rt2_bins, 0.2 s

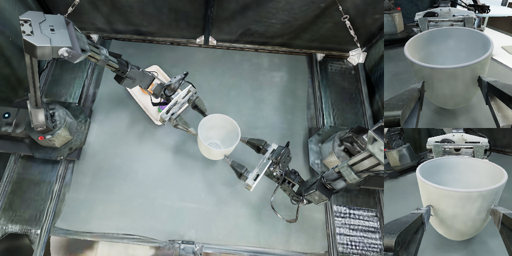R -36 -113 125, 53 85 -9, 83 -53 -15, 66. L 30 -10 120, -57 -82 -10, -82 55 18, 65. Camera -270 -2 846, 37 3 -93, 10 -100 1

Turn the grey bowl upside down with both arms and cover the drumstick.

0 132 134 134 147 148 126 0 132 133 134 141 154 128 10
